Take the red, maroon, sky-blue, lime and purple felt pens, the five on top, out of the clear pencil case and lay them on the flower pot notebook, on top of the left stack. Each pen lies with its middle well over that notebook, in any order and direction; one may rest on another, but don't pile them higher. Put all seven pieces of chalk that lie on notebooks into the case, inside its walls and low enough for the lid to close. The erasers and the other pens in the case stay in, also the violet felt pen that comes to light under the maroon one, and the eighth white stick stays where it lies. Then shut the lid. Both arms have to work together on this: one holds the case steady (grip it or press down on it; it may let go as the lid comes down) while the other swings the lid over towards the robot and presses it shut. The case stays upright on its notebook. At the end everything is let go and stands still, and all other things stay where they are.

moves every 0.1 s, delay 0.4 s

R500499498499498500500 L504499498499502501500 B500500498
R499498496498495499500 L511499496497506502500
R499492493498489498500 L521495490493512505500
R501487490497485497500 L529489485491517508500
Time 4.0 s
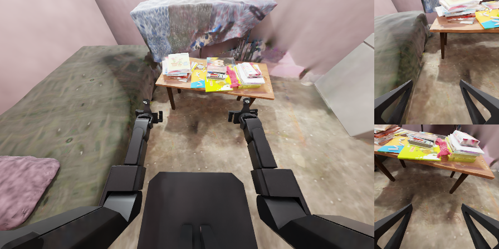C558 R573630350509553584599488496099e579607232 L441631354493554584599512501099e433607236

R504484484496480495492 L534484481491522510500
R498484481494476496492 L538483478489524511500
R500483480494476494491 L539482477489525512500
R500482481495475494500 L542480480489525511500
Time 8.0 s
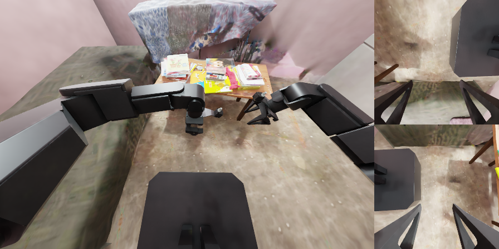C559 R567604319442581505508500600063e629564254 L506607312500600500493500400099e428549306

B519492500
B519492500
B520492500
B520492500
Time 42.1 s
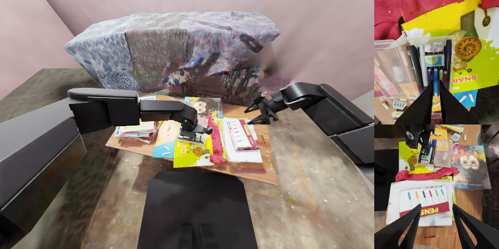C559 R562602317442581504507500600063e625563253 L496631309501600500473500404012e425550303

L501502500
L501504500
L501505500
L500505500
L500503501
L500502501
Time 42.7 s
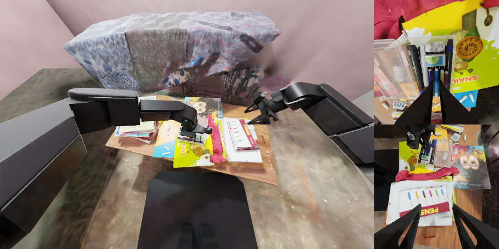C559 R562602317442581504507500600063e625563253 L496632310501600500473500404012e425551303

hold
hold
L499501500500500500494
L499501500500500500494
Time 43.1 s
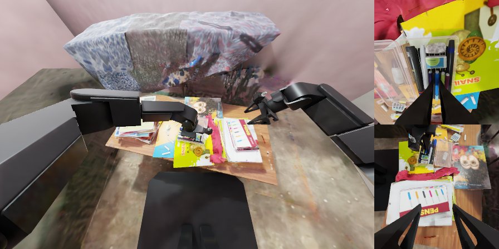C559 R562602317442581504507500600063e625563253 L496633310501600500473500404012e426551303

hold
hold
hold
hold
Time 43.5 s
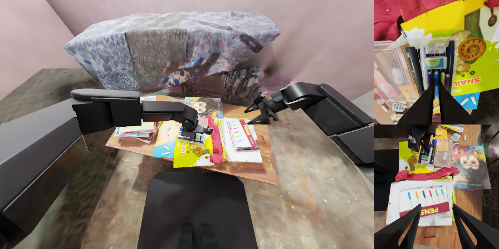C559 R562602317442581504507500600063e625563253 L497633310501600500473500404006e426551303

L499500500500500500508
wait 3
L500498502
L500497504
L500494506
L501491508
L501487508
L502483508
L499472509
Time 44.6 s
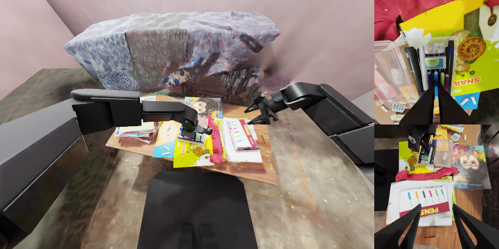C559 R562602317442581504507500600063e625563253 L496633309501600500472500404006e426551303

L497462509
L484453516502499498500
L466451522502496498500
L450454528502495499500
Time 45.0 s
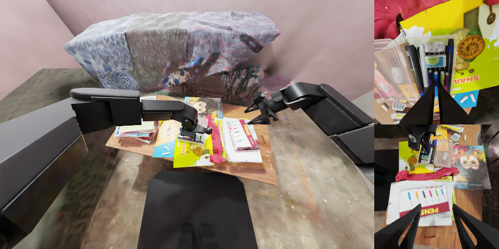C559 R562602317442581504507500600063e625563253 L495631310498600498473498404006e424549303

L448456529502495498500e456456488
L445468530502497498500e461463486
L440478532
L436491531
